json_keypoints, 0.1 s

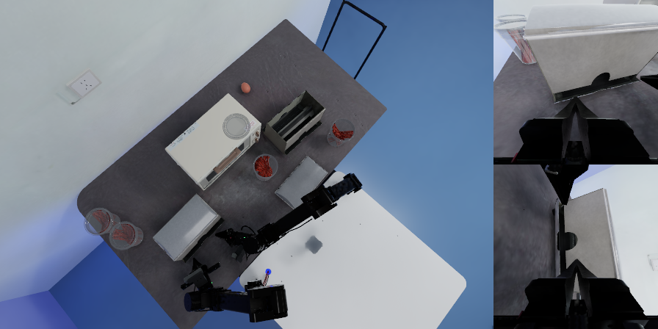R 266 261 86, 80 54 -28, 36 -5 93, 0. L 261 398 67, 83 -23 -51, -26 -96 1, 0. Camera 154 203 1314, 18 -19 -96, -72 -69 0
{"right": {"points": [170.2, 196.1, 118.8, 262.1, 261.4, 76.4, 269.3, 260.4, 95.1]}, "left": {"points": [162.0, 426.1, 128.6, 258.5, 388.8, 67.0, 263.8, 408.1, 66.8]}}

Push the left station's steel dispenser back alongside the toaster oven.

{"left": {"points": [162.7, 426.1, 129.4, 259.5, 388.7, 68.2, 264.8, 408.0, 68.1]}}
